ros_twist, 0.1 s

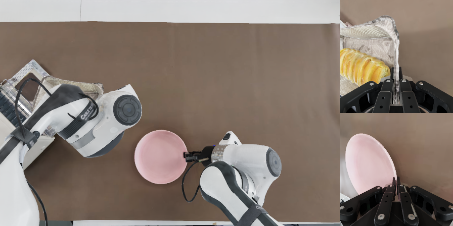R 386 -63 46, -2 57 -82, 6 -82 -57, 5. L 559 259 104, 13 49 -86, -17 -84 -51, 7. Camera 451 -3 874, 11 1 -99, 0 -100 0

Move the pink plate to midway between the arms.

right_twist: {linear: {x: 0.050, y: -0.052, z: -0.011}, angular: {x: -0.01, y: 0.00, z: -0.15}}
right_gripper: {position: 0.000}
left_twist: {linear: {x: 0.012, y: -0.130, z: -0.009}, angular: {x: -0.02, y: -0.02, z: 0.14}}
left_gripper: {position: 0.006}
